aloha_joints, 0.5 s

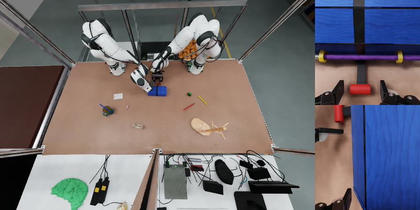R joints 27 25 23 -127 14 134 -49, 251 -122 25, -42 2 -91, 91 -4 -42, 37. L joints -48 31 -28 -127 77 136 -135, 209 14 16, 51 -4 -86, -5 -100 1, 60. Camera 859 38 1039, -33 -2 -94, 0 100 -2
[-0.837, 0.533, -0.487, -2.213, 1.340, 2.376, -2.363, 0.68, 0.465, 0.443, 0.401, -2.218, 0.237, 2.345, -0.862, 0.42]

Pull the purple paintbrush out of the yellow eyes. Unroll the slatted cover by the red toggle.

[-0.838, 0.531, -0.489, -2.215, 1.331, 2.370, -2.355, 0.19, 0.465, 0.443, 0.401, -2.214, 0.233, 2.344, -0.854, 0.01]
